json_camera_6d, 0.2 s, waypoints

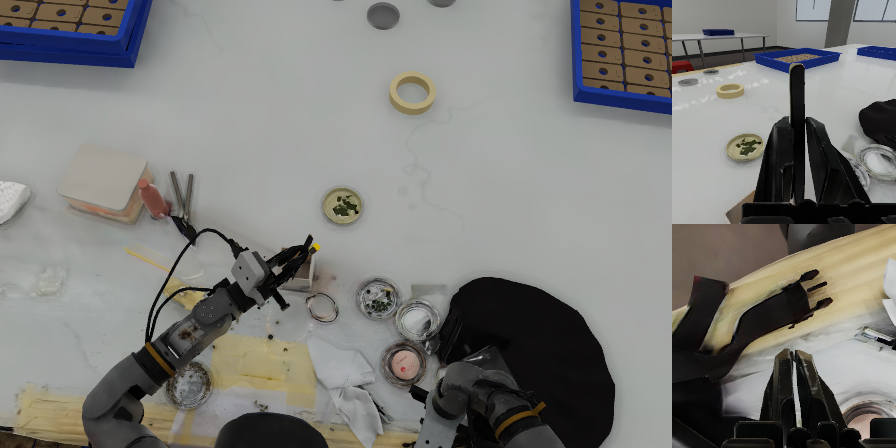R 158 343 935, -13 64 76, -90 -40 17, 3. L -59 48 909, 78 -56 27, 62 71 -33, 10. Camera 1030, 2 -42 -91
{"right": {"position": [0.158, 0.343, 0.935], "rotation": [-0.409, 0.663, -0.627, -0.902, -0.396, 0.171], "gripper": 0.003}, "left": {"position": [-0.059, 0.048, 0.909], "rotation": [0.003, -0.425, -0.905, 0.624, 0.708, -0.330], "gripper": 0.010}}

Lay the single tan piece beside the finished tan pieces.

{"right": {"position": [0.158, 0.340, 0.934], "rotation": [-0.409, 0.668, -0.622, -0.904, -0.390, 0.176], "gripper": 0.000}, "left": {"position": [-0.061, 0.040, 0.915], "rotation": [-0.034, -0.378, -0.925, 0.702, 0.649, -0.291], "gripper": 0.004}}
